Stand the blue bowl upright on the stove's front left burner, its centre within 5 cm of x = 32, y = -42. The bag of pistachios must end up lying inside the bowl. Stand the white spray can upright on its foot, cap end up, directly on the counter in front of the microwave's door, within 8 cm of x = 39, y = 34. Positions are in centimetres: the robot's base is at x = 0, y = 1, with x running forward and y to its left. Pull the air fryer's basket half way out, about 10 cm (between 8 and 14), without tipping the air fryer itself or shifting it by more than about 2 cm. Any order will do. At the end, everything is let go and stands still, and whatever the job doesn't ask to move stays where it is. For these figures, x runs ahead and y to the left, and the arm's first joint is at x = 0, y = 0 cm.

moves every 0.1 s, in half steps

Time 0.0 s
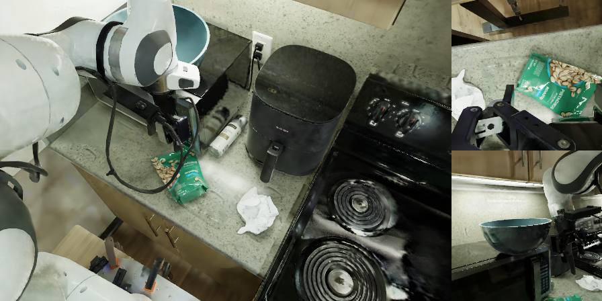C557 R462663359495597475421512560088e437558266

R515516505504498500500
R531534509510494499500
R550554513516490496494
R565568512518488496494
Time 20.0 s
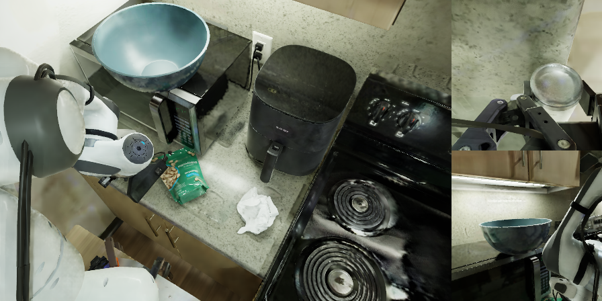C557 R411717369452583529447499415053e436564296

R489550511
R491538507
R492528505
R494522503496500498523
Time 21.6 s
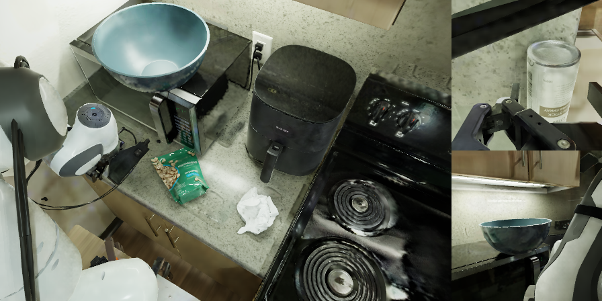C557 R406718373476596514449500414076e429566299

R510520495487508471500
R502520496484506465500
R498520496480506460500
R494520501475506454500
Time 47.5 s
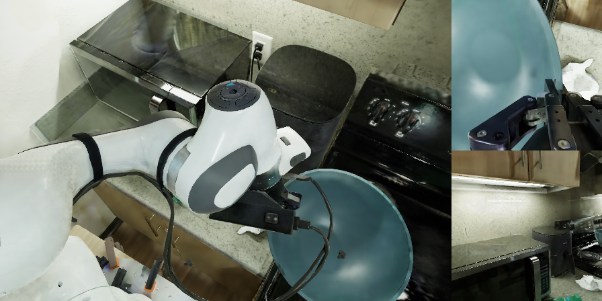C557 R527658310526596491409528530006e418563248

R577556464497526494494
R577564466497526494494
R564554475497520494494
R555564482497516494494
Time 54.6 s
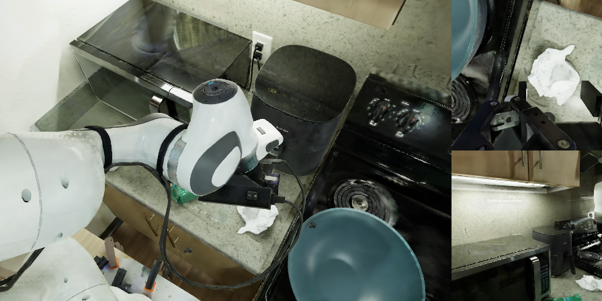C557 R517672327524597493405525520066e426560254

R418510548501478510506
R431508535499484510500
R429508535499482510507
R428508539499482510507
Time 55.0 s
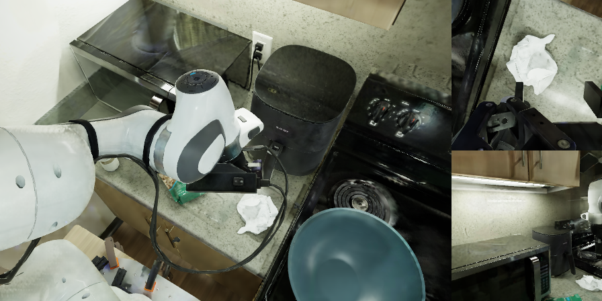C557 R508673335522598495403522511072e427560253

R420508548499480510507
R433508537499484508500
R434512539497482510507
R432514543497480510507
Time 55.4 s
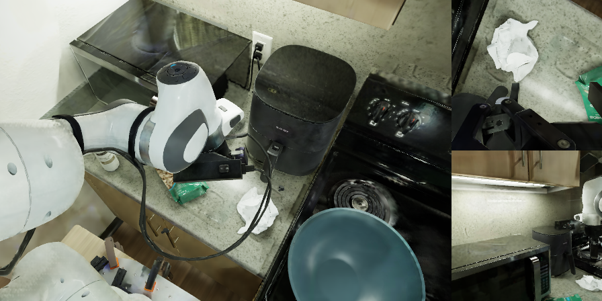C557 R498673342520598498402520501080e427560252

R425518552497478512505
R440516544497484510500
R443526548497482510500
R443536552497480512500
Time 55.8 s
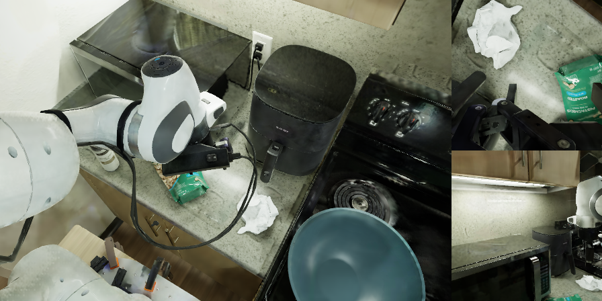C557 R489675348517599499402517491082e429559254

R436546559497478512500
R449542551499482510500
R453552549499482510505
R455562549499480512505
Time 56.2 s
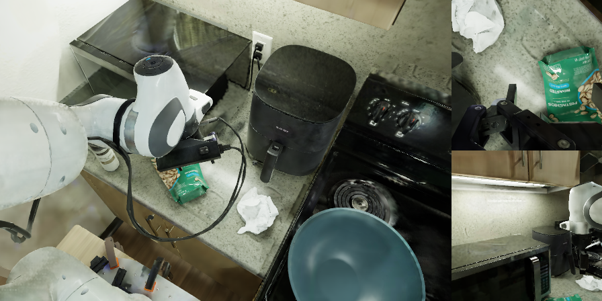C557 R481681355514599500403513480085e433558260

R449572551499478512505
R458562542499482510500
R460566540499482510500
R464566538499484510500
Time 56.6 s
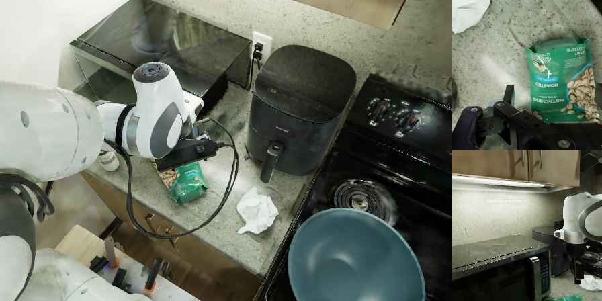C557 R475690360510599501405510470087e438558268

R465566536499484510500
R467560533499486510500
R475550529499488508500
R478542524501492508500
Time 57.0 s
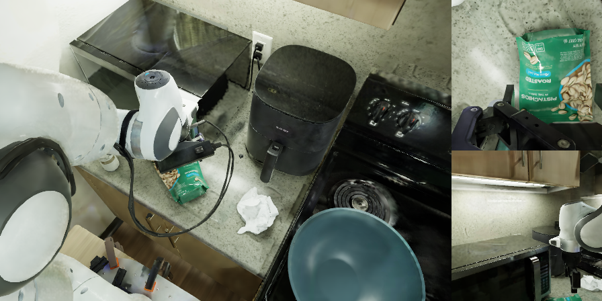C557 R471698364507600501407507463087e442558276

R482534522501492506500
R482530518501494506500
R483526516500494504500
R483526516500496504500
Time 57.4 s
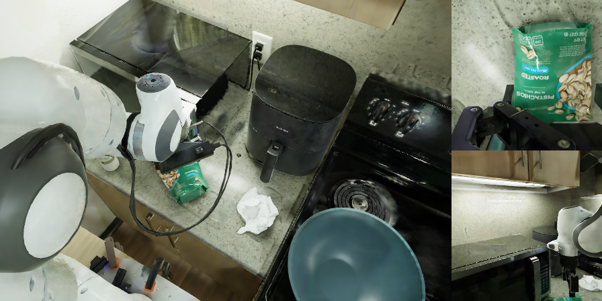C557 R469701366506600502409506460087e444559280

R485524514500496504500
R487524513498496504500
R489522511
R493516511
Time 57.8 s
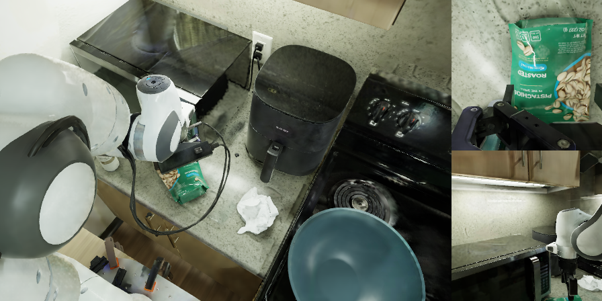C557 R468703367505600501409505459087e445560282

R495512509
R497510506
R496508504
R496508504
R496508504
R496508504
R496508504
R496508504
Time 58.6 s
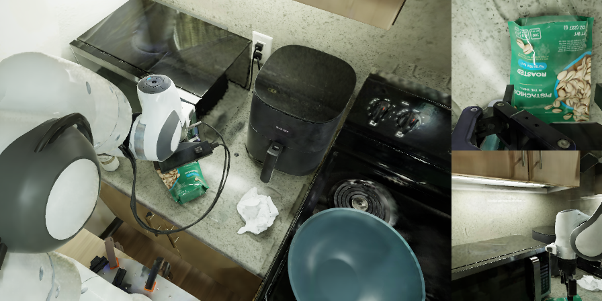C557 R468704367504600501409504458087e445560283

R496508502
R498506502
hold
hold
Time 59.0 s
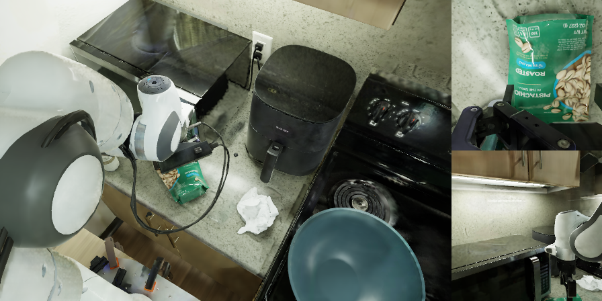C557 R467705367504600501409504458087e446560284

hold
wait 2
R500520500
R498540498
R498570498
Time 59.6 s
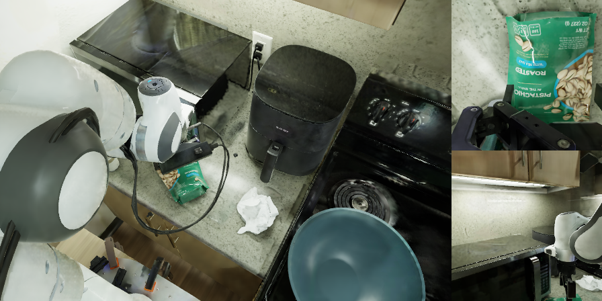C557 R467707368504600502410504457087e447561286

R497590494
R497574494
R497566494
R498558498
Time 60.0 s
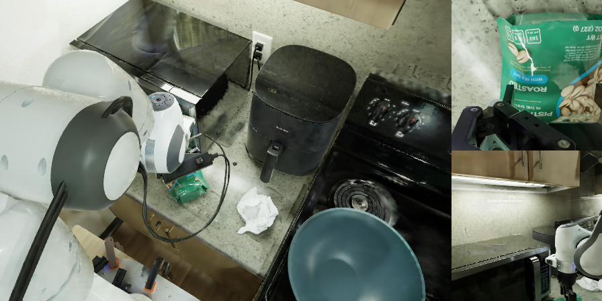C557 R466718367503600501410503456087e452564295

R504540483498504498500
R511526465494504497500
R514514444489504495500
R519510426487504495500
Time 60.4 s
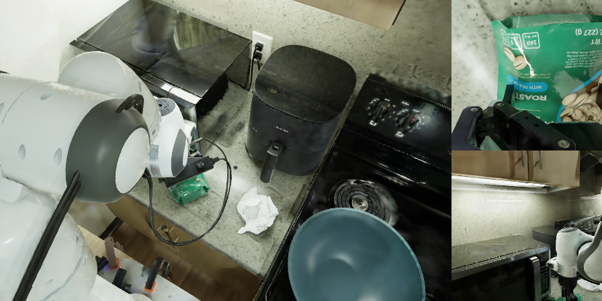C557 R468721365504600500410504456087e454566297

R519508410483504496500
R518506398481504496500
R517502394481502494500
R519498392481502494500
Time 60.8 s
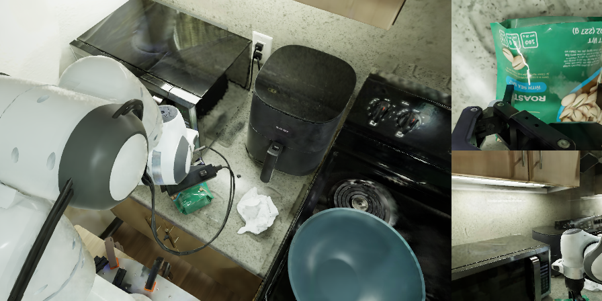C557 R470723357506600495410503456087e454565295

R519496390481502494500
R519494392481504494500
R519494392481504494500
R519494392481504494500
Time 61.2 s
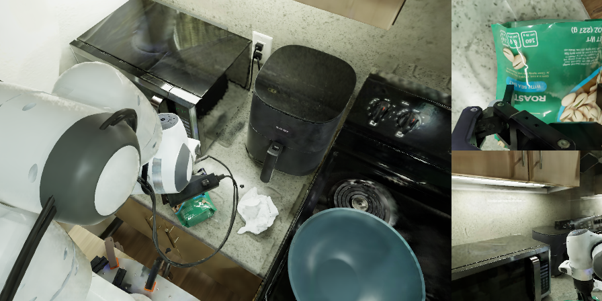C557 R473723346508599488411501455087e453563292

R521496391481504494500
R519496392481504494500
R519496394483504494500
R518496396483504494500
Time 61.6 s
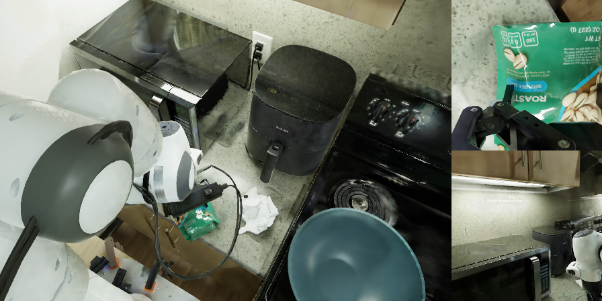C557 R476723336510598482411500454087e452562288

R508474423484512500500
R501454448484520504500
R499430468487532511500
R498412484490538517500
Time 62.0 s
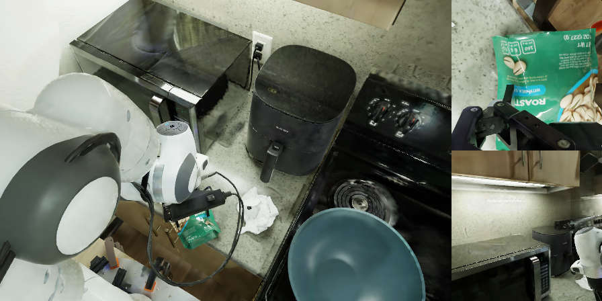C557 R477718329504596474407494464087e450560283

R504418483496544519500
R512434477500546518500
R518450462502548520500
R522462456502550522500
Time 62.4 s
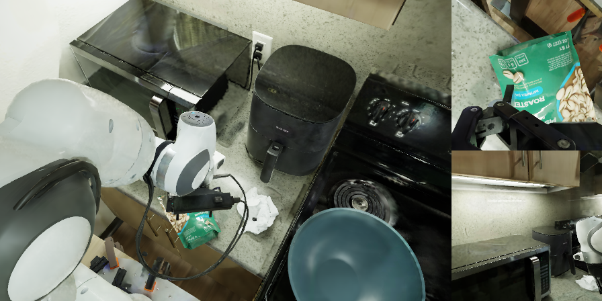C557 R478710328489596475402485487087e447559276

R521466454502552522500
R520466456502552522500
R518466460502552522500
R518464462504552522500
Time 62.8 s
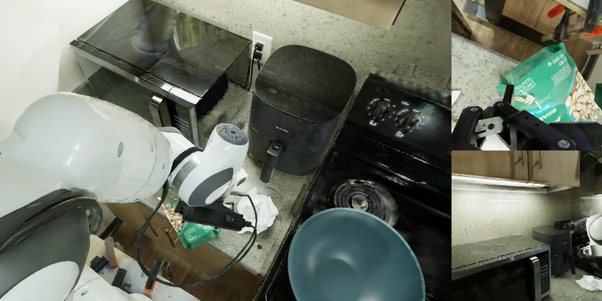C557 R483708322473595481404475513087e448558272

R516464464506552521500
R515464464506552523500
R511468465508550523500
R507472469512550523500
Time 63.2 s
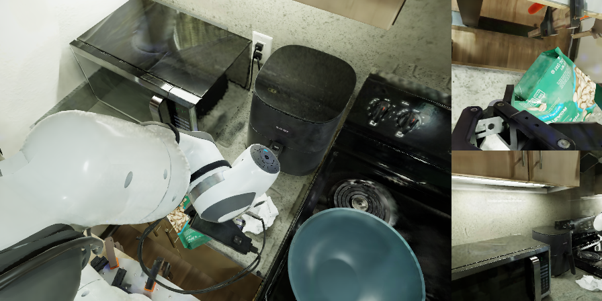C557 R486705318461592493413465536087e449558269

R503480472516550522500
R497486474520550522500
R489494475524548522500
R484500478526546521500
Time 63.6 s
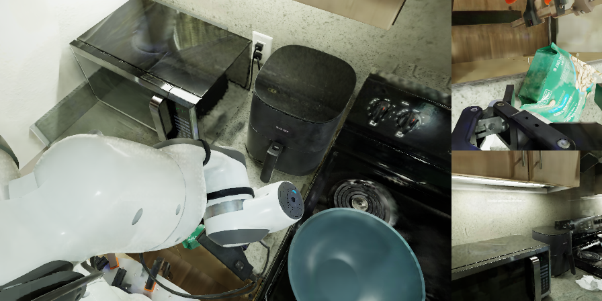C557 R489704315452587513429453552087e451558266

R478506480530544519500
R476512482532544517500
R478516484532540515500
R480518486527536513500
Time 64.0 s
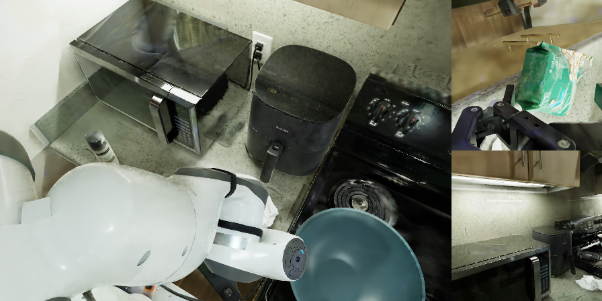C557 R487706313451579537445439557087e453558264

R485518487523530512500
R487516489521528510500
R485514489521528510500
R485512489523528512500
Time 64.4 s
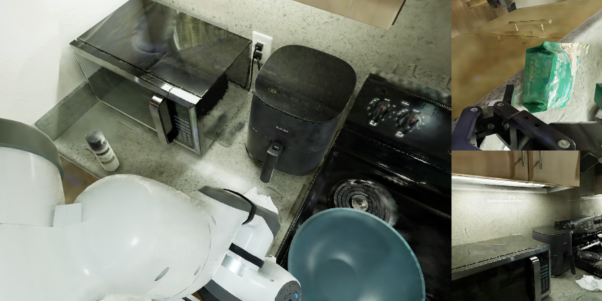C557 R486709311454573551456431557087e457559266

R485508493519522510500
R487502495513514507500
R488498499509508505500
R488494503507504505500
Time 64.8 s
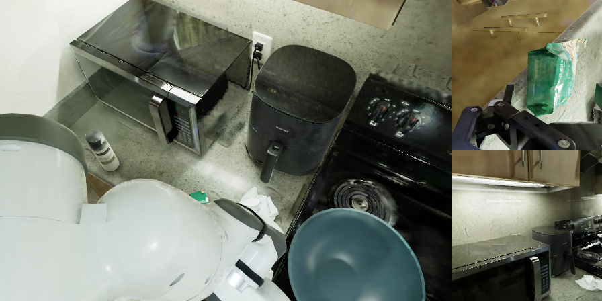C557 R486711310456569557460428557087e460560267

R490492505506504503500
R490492505506504503500
R492492503504504504500
R490492503504504504500
R490492503504504504500
R490492503504504504500
R490492503504504504500
R490492503504504504500
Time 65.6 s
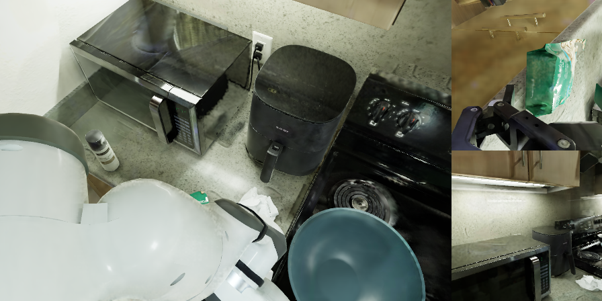C557 R485711310456568558461427556087e460560267

R492492503504504504500
R494494501
R496496502
R496496502
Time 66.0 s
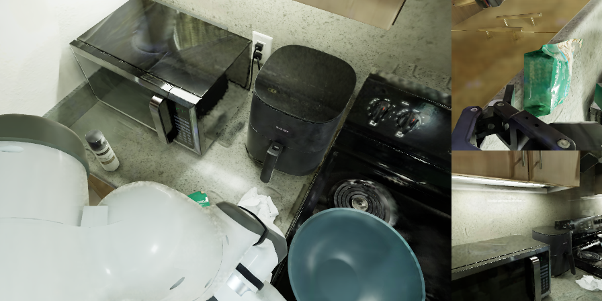C557 R485710310456567560463426556087e460560267

R496496502
R496498502
R496498502
R496498502
R496498502
R498498502
R498498502
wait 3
R496502500504506502500
R494508499508514503500
R490516497515520505500
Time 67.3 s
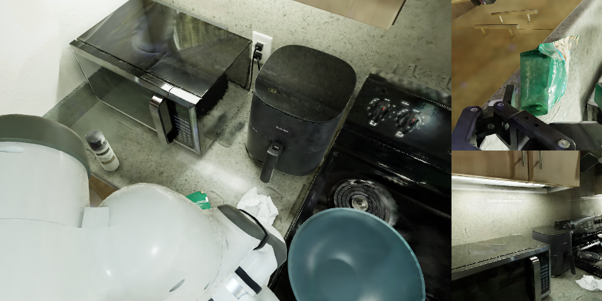C557 R484710311458565564466424555087e461560268

R487524493517524506500
R484536500515524509500
R482544506513522509500
R480550518507514507500
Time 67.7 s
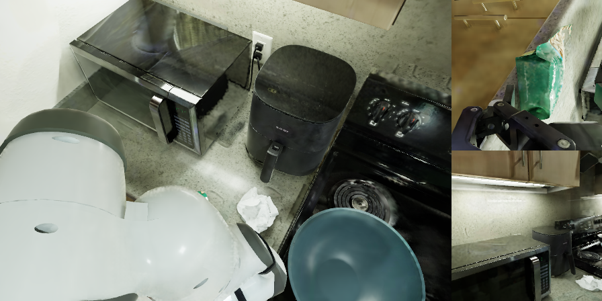C557 R482713313466557575475418551087e467562272

R479552526502506504500
R479550530
R481544532
R486536525496496502500
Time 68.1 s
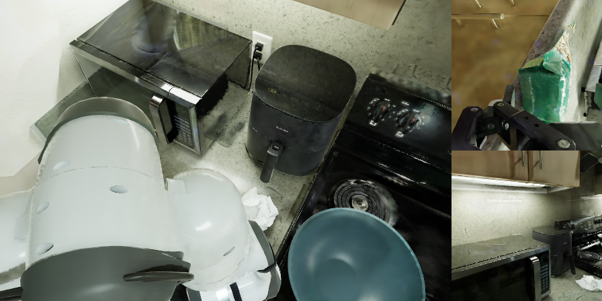C557 R479718317469555578478416550087e474566279

R492532521496494502500
R495524513496494502500
R499520508496494502500
R500516504496496502460
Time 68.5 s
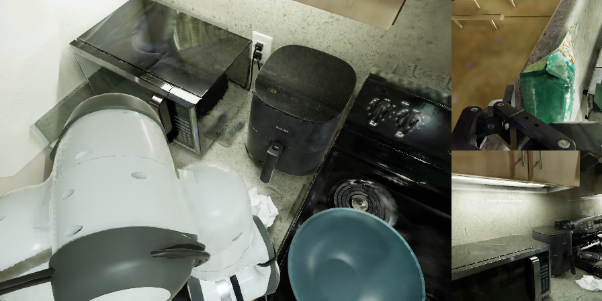C557 R478719319468555577478416550086e476567282

R500514504496496500460
R498514502496496500460
R498512502496496500460
R496512502494496503460
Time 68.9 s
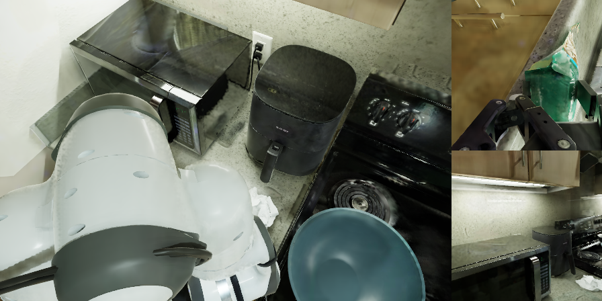C557 R478720319468555578478416550051e476567282

R496512502496494502460
R496512502496494500460
R496512502496494500460
R504496500494496503460
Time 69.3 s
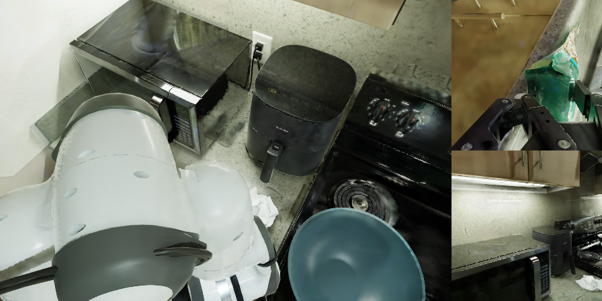C557 R478720319468555578478416550046e476567282

R510478497494496503490
R520458496494496501490
R531438493492496501490
R550418499488500497490
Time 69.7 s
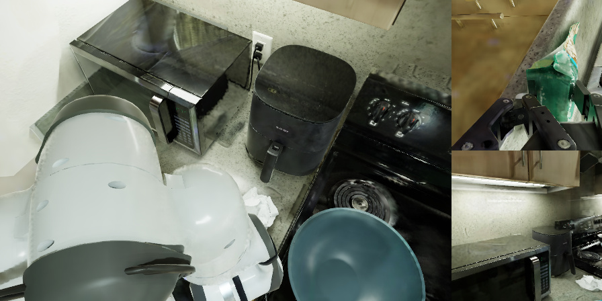C557 R481716318466556576477417551044e471565277

R563404504485502495490
R567394509483504494490
R567390511483504492490
R561398510485506491490
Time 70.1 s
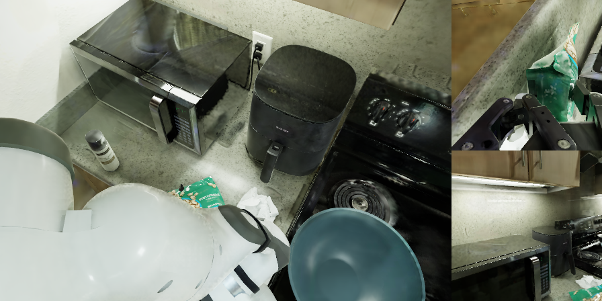C557 R491704319467562571475422557044e456559264

R553408509485506493490
R535436505489504495490
R518462502492504497490
R508484499494502499490
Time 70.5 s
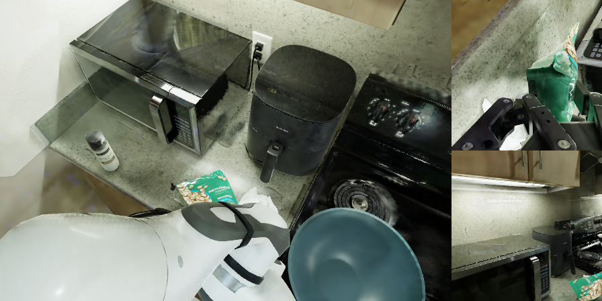C557 R496694320471565570473424559044e445558256

R502496496494502501490
R500500496492500501490
R500498496492500501490
R502498498494500501490
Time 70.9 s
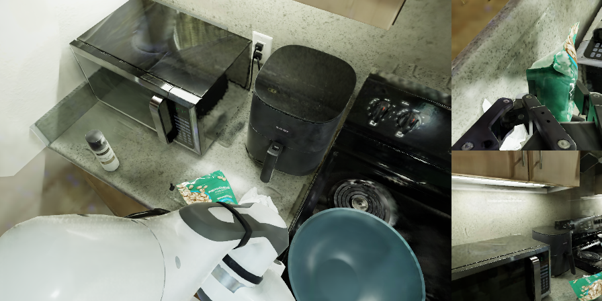C557 R496694320471565570473424559044e444558255

R502498498494502501490
R502496498494502501490
R502496498494502501490
R502496498494502501490
R504496498
R504496498
R502494500
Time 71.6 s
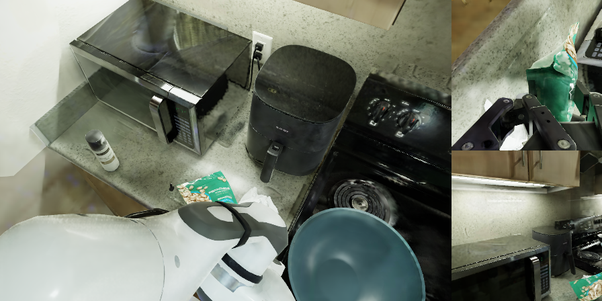C557 R496695320471566569474425560044e444558255

R502494500
R502496500
R502496500
R500496498
R513478489
R524460479498504500490
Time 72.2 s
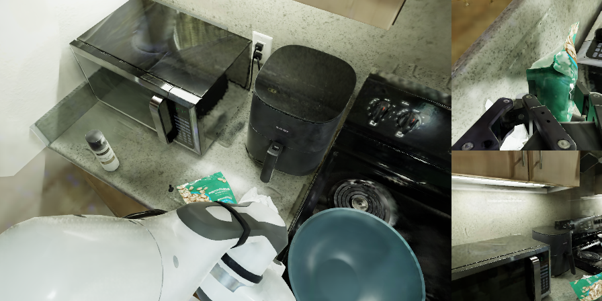C557 R497694319471567569474425561044e443558255

R547426465500510500490
R564394455502514500490
R575372448504516502490
R579362444506516501490
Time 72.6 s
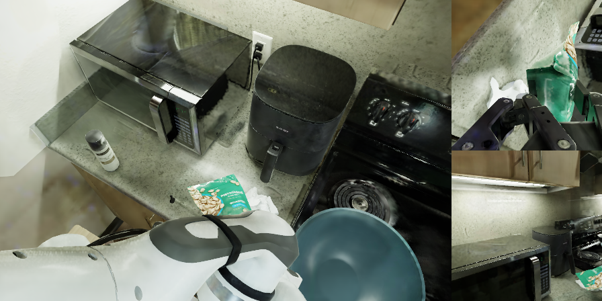C557 R505683312475567570477426563044e434559250

R580362440506516503490
R580368438504516504490
R588384431502516504490
R595398426500518504490
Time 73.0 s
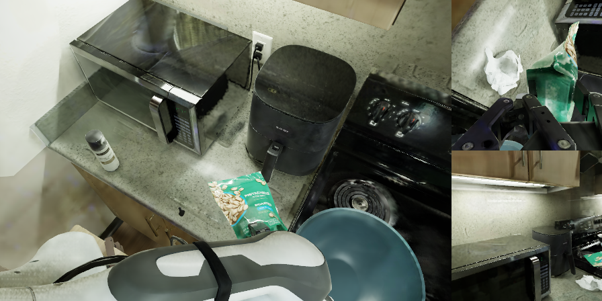C557 R518665303483565574482424563044e426561246

R593424428499516506490
R588444435497516506490
R584462439495514509490
R562480456495508509490
